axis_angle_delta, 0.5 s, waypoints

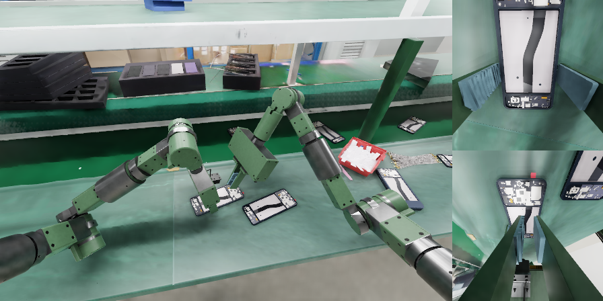R 560 -18 63, -20 41 -89, -90 -44 0, 12. L 535 57 15, 9 -16 -98, -90 -44 -1, 73. Base. Camera 138 3 565, 75 0 -66, 1 -100 1

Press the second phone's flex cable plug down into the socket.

right position: -1.0 -3.8 1.2; rotation: -0.35 -0.35 0.87 0.2; gripper: 8.6
left position: 0.0 0.1 0.7; rotation: 0.71 0.67 0.23 0.3; gripper: 8.6
